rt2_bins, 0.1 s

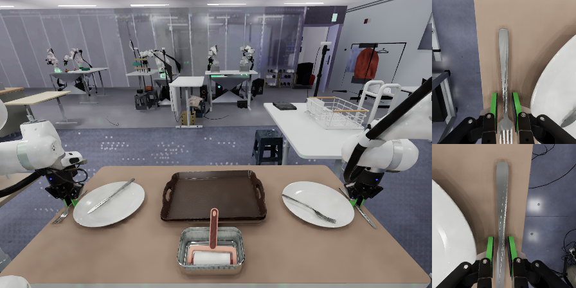R 507 -544 16, 6 0 -100, 1 -100 0, 23. L 498 592 15, 2 0 -100, 2 -100 0, 24. Camera -113 -2 573, 90 2 -44, 2 -100 -1

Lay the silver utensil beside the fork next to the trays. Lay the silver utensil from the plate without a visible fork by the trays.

0 128 128 133 128 128 128 187 128 128 133 128 128 128 185
